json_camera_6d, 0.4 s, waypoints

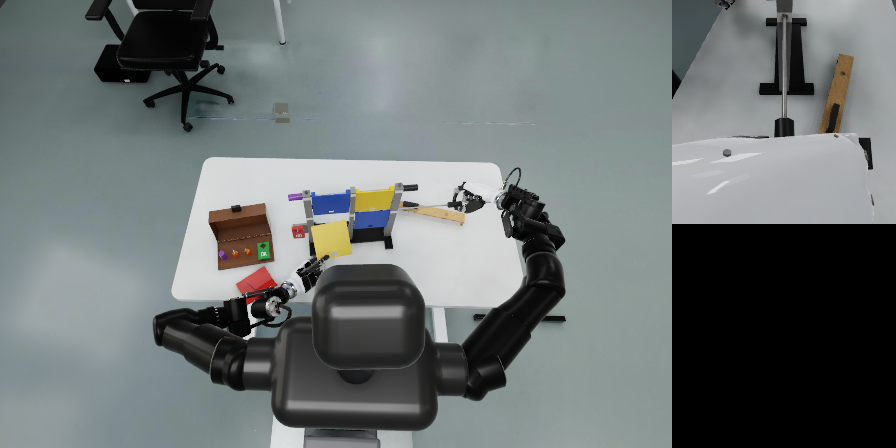R 382 -62 1174, -75 37 54, -9 -88 47, 18, tips -54 118 196, -56 174 188, -64 128 153, -84 130 144, -104 131 134. L -22 99 1143, 66 -75 0, -6 -5 100, 2, tips 38 135 189, 46 172 196, 56 130 159, 76 134 150, 96 137 141. Camera 1190, -1 -47 -88
{"right": {"position": [0.382, -0.062, 1.174], "rotation": [-0.650, -0.301, -0.697, -0.093, -0.879, 0.467], "gripper": 0.018, "thumb": [-0.054, 0.118, 0.196], "index": [-0.056, 0.174, 0.188], "middle": [-0.064, 0.128, 0.153], "ring": [-0.084, 0.130, 0.144], "little": [-0.104, 0.131, 0.134]}, "left": {"position": [-0.022, 0.099, 1.143], "rotation": [0.750, 0.657, 0.080, -0.063, -0.049, 0.997], "gripper": 0.002, "thumb": [0.038, 0.135, 0.189], "index": [0.046, 0.172, 0.196], "middle": [0.056, 0.130, 0.159], "ring": [0.076, 0.134, 0.150], "little": [0.096, 0.137, 0.141]}}

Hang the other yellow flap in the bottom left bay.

{"right": {"position": [0.382, -0.061, 1.174], "rotation": [-0.650, -0.300, -0.698, -0.094, -0.880, 0.466], "gripper": 0.000, "thumb": [-0.054, 0.118, 0.196], "index": [-0.056, 0.173, 0.188], "middle": [-0.064, 0.128, 0.153], "ring": [-0.084, 0.130, 0.144], "little": [-0.104, 0.131, 0.134]}, "left": {"position": [-0.016, 0.095, 1.143], "rotation": [0.746, 0.663, 0.065, -0.053, -0.038, 0.998], "gripper": 0.000, "thumb": [0.038, 0.135, 0.189], "index": [0.046, 0.172, 0.196], "middle": [0.056, 0.130, 0.159], "ring": [0.076, 0.134, 0.150], "little": [0.096, 0.137, 0.141]}}
